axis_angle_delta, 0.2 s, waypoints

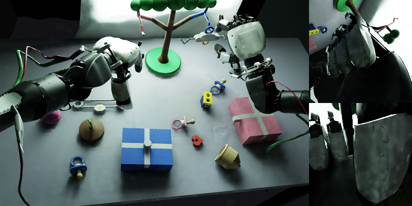R 569 -91 179, 74 41 -53, -55 -7 -83, 32, tips 15 100 78, 14 42 83, 21 74 13, 40 72 5, 56 71 -7. L 402 175 165, -11 -57 -81, 96 -28 6, 95, tips 19 -129 80, 21 -9 84, 20 -73 15, 36 -72 4, 53 -71 -8. Camera -5 209 702, 54 -14 -83, -9 -99 11

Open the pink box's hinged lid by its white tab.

right position: -2.2 -1.2 1.7; rotation: 0.46 -0.88 0.11 0.2; gripper: 3.9; thumb: 0.0 0.0 0.0; index: 0.0 0.0 0.0
left position: 0.0 0.0 0.0
